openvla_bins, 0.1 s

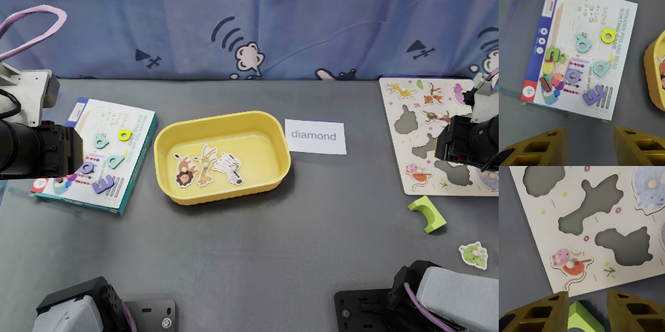R 353 -21 603, 4 17 99, 97 22 -7, 26. L -268 -17 487, -5 2 100, 100 -4 5, 32. Camera 625, 3 -44 -90

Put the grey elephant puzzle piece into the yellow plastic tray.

140 129 129 128 130 131 71 128 128 128 128 128 128 88
